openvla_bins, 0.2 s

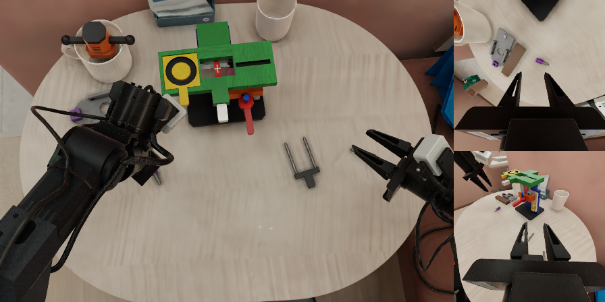R 223 -10 768, -76 -53 38, 63 -74 23, 27. L -143 0 800, 0 -6 100, 73 68 4, 44. Camera 910, 0 -26 -97

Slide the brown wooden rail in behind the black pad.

128 128 128 128 128 128 69 120 127 135 121 132 73 114
